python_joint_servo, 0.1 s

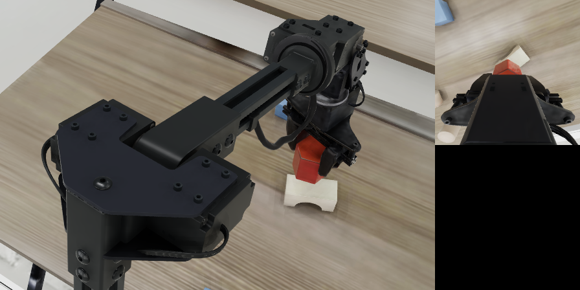R joints -6 17 2 2 71 14, 353 -37 93, 0 0 -100, -36 -93 0, 37. Camera -23 -120 583, 54 29 -79, 48 -88 0
arm.servo_j([-0.107, 0.294, 0.038, 0.028, 1.246, 0.246])
arm.gripper.move(0.037)

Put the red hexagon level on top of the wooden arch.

arm.servo_j([-0.120, 0.301, 0.054, 0.028, 1.220, 0.233])
arm.gripper.move(0.026)
